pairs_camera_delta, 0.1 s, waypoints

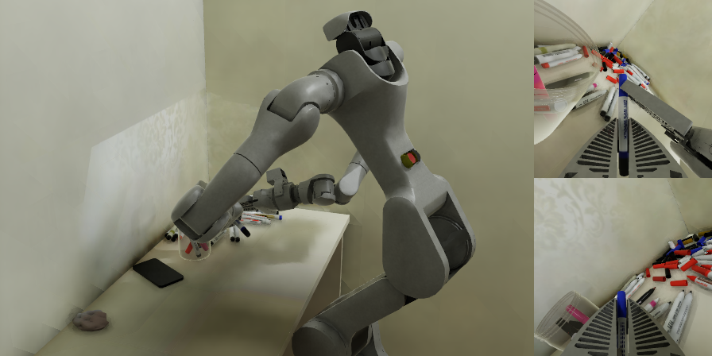R -123 94 2016, -87 18 45, 48 34 80, 15. L -102 134 1969, 17 22 96, 73 -69 3, 15. Base. Camera 894, 0 -94 -34

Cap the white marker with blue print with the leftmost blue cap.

R: position x=+0 y=+8 z=-8 rotation rx=+0.0 ry=-0.4 rz=-0.1 grip=+17 | L: position x=-4 y=-1 z=-3 rotation rx=+0.8 ry=-0.6 rz=+0.9 grip=-15 | base forward=+0 left=+0 turn_left=+0.0
